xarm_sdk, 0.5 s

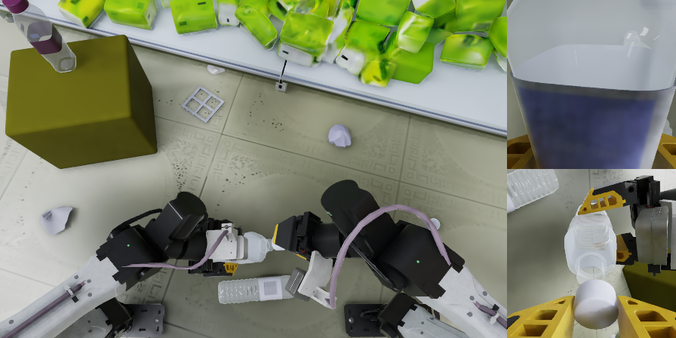R 146 -54 247, 7 71 -70, 22 67 71, 26. L 144 45 147, 0 -70 -71, -100 0 1, 52. Camera 58 -1 893, 34 0 -94, 0 -100 0
right.set_servo_cartesian([146.3, -54.1, 247.1, 134.5, -6.5, 168.3])
right.set_gripper_position(237)
left.set_servo_cartesian([143.9, 45.1, 146.7, 179.4, -44.4, -89.5])
left.set_gripper_position(471)

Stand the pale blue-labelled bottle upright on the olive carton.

right.set_servo_cartesian([145.4, -52.5, 240.5, 135.5, -7.2, 168.3])
right.set_gripper_position(126)
left.set_servo_cartesian([143.9, 45.1, 146.6, 179.4, -44.4, -89.5])
left.set_gripper_position(167)
